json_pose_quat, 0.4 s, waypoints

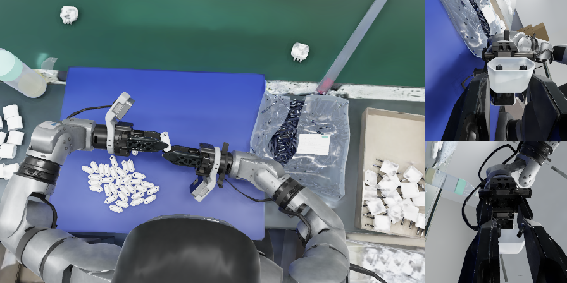R 211 94 126, 7 97 24, -49 -17 86, 22. L 231 103 138, 0 -98 -18, -49 -16 86, 33. Camera 105 -4 725, 22 1 -97, 6 -100 0
{"right": {"position": [0.211, 0.094, 0.126], "rotation": [0.219, -0.128, 0.604, 0.755], "gripper": 0.022}, "left": {"position": [0.231, 0.103, 0.138], "rotation": [0.618, 0.744, -0.194, 0.163], "gripper": 0.033}}

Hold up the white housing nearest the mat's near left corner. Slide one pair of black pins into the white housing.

{"right": {"position": [0.210, 0.094, 0.125], "rotation": [0.216, -0.131, 0.604, 0.756], "gripper": 0.011}, "left": {"position": [0.234, 0.105, 0.138], "rotation": [0.615, 0.745, -0.196, 0.170], "gripper": 0.046}}
